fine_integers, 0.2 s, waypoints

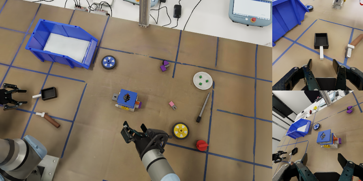R 347 -91 214, 62 52 -59, 13 -81 -57, 86. L 381 520 48, 33 -63 -71, -89 -46 0, 62. Camera 256 -122 972, 30 7 -95, 22 -98 0
34665,-9119,21369,-23540,1050,-8854,8611,38115,52036,4777,22096,-13392,9202,6235

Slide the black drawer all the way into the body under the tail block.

34674,-9120,21375,-23531,1046,-8863,8648,38505,51341,4007,22096,-13393,9202,3210
